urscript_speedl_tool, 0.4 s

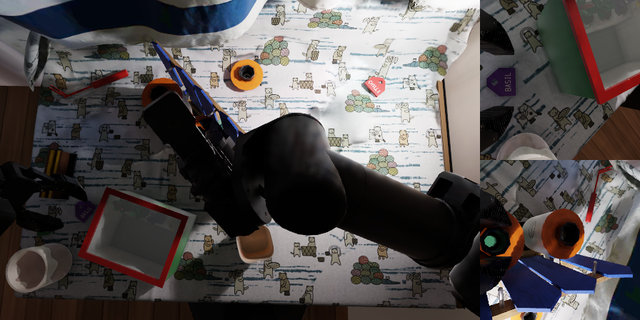R -92 540 132, -30 80 52, 81 -7 58, 37. L -371 629 -11, 34 89 -29, -65 0 -76, 65. Camera 691, -1 99 15, 100 1 0

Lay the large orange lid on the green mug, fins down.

speedl(in_tool([0.004, 0.003, -0.002, 0.00, 0.01, 0.00]), a=5) # right
rq_move(127) # right
speedl(in_tool([0.000, 0.000, 0.000, 0.00, 0.00, 0.00]), a=5) # left
rq_move(96) # left
